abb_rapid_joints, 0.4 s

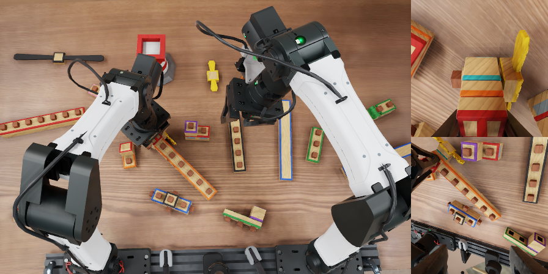R joints 25 103 106 -89 -24 25, 279 -50 234, -11 40 -91, -3 -92 -40, 48. L joints -17 105 74 -61 7 -61, 302 137 69, -8 -10 -99, 70 -71 2, 30. Camera 27 25 885, 31 -2 -95, -3 -100 1
T_ROB_R: MoveAbsJ [25.0,102.8,106.1,-89.5,-23.8,25.0], vmax, fine, tool0;
T_ROB_R: g_MoveTo 48.2;
T_ROB_L: MoveAbsJ [-17.2,105.4,73.9,-60.8,6.8,-61.0], vmax, fine, tool0;
T_ROB_L: g_MoveTo 30.5;

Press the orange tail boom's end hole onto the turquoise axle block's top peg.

T_ROB_R: g_MoveTo 49.2;
T_ROB_L: MoveAbsJ [-17.3,105.4,72.6,-60.3,5.5,-62.2], vmax, fine, tool0;
T_ROB_L: g_MoveTo 0.0;
